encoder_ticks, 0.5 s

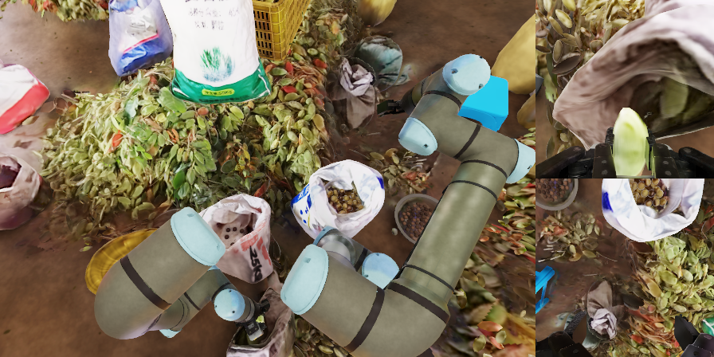R joints 55 -118 108 -104 -75 -33, 428 -405 778, 48 -2 -88, -2 100 -3, 88. L joints -45 -67 159 -194 -83 -163, -97 16 287, -6 -24 -97, -49 85 -18, 30. Camera -147 -22 1421, 48 0 -88, 0 -100 0
2668,701,3273,861,1192,1676,88,1532,1287,3854,-163,1109,195,30

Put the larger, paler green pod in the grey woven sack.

2668,701,3273,861,1192,1676,88,1531,1545,3799,-365,1110,193,30
